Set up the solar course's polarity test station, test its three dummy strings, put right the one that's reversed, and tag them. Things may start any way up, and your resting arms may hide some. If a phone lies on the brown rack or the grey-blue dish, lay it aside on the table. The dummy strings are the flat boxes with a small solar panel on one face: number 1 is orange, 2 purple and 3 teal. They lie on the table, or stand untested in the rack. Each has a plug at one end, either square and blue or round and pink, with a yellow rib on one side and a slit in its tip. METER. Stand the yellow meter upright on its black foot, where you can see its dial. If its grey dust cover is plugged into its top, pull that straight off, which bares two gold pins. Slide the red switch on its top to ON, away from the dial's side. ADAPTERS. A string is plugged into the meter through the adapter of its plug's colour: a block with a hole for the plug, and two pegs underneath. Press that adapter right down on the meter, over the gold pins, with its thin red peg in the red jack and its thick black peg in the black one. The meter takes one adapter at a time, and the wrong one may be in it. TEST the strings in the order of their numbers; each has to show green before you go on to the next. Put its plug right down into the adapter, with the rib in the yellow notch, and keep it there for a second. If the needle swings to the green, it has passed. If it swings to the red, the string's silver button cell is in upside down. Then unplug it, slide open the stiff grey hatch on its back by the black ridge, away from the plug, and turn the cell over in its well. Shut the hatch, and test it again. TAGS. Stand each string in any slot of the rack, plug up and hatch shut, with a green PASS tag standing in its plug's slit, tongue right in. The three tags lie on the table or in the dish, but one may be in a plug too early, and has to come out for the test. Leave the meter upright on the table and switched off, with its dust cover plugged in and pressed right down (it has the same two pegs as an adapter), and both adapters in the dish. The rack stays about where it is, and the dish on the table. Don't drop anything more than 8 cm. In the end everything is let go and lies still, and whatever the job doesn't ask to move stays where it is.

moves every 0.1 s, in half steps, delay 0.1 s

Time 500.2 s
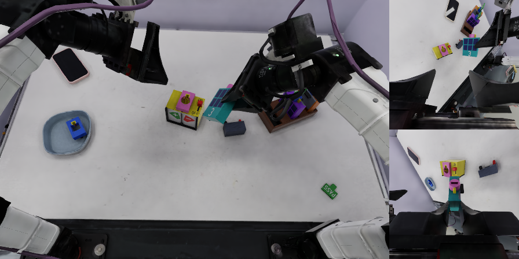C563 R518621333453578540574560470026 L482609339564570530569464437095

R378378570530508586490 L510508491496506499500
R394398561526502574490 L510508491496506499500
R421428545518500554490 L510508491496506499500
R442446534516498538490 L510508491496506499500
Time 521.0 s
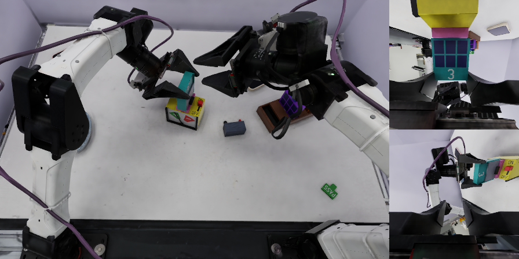C563 R504601339425543550536590477049 L504635349577556471536499593072

L498500499497500503490
L499492497
L499486497
L499480497
L497472497
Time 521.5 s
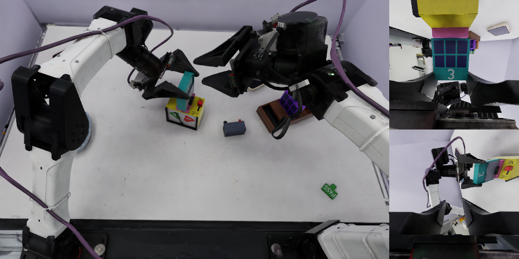C563 R504601339425543550536590477049 L504635349577556471536499593072

L498464495496500500490
L498452495494498500490
L500440496493498497490
L502438501496498494490
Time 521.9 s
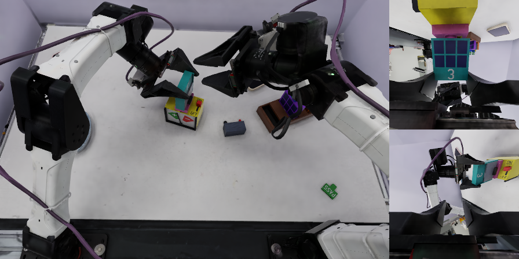C563 R504601339425543550536590477049 L503634348575559471537499593072

L505440504496498492490
L505454504497498490490
L506464502497498490490
L504472500495498492490
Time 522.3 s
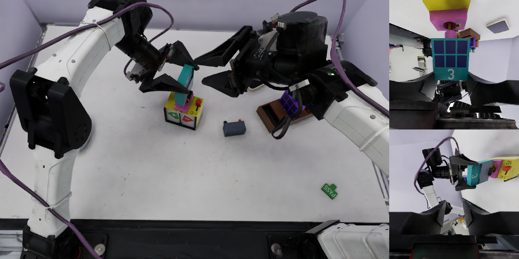C563 R504601339425543550536590477049 L503629349575560471537499593072

L506472502495498490490
L506472502495498490490
L506472502497498490490
L506472502497498490490
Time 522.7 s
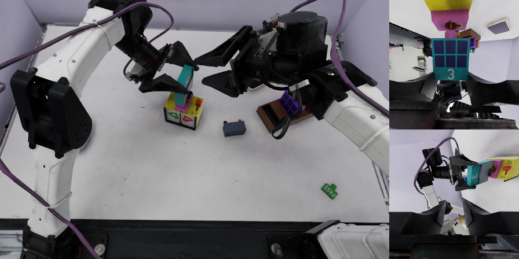C563 R504601339425543550536590477049 L503629348574560471537499593072

L506476500497498490490
L504482500496498492490
L504490501496498494490
L502494501
